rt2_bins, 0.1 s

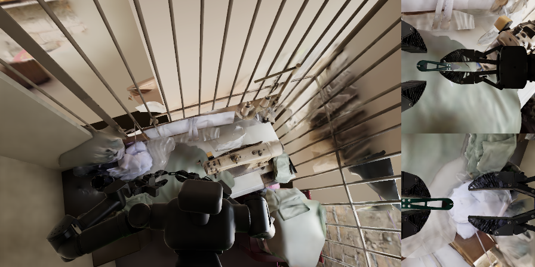R 231 147 174, 34 81 -48, 87 -7 49, 17. L 208 216 221, 37 -59 -72, -87 6 -49, 42. Camera 42 9 1454, 35 -1 -94, 2 -100 1

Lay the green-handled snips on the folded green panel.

0 128 128 128 128 128 128 251 131 124 123 128 128 128 154
